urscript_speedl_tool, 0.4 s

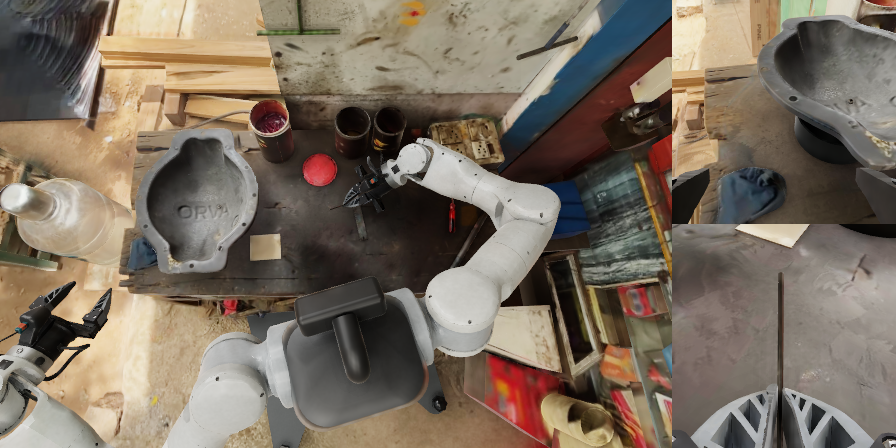R 37 1051 345, -73 62 -30, -45 -10 88, 2. L -536 818 66, 18 56 81, 98 -1 -21, 80. Camera 1095, 0 97 26, 100 0 0

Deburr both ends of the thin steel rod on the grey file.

speedl(in_tool([0.095, -0.046, 0.104, 0.57, -0.87, -0.50]), a=5) # right
rq_move(255) # right
speedl(in_tool([0.000, 0.000, 0.000, 0.00, 0.00, 0.00]), a=5) # left
rq_move(0) # left
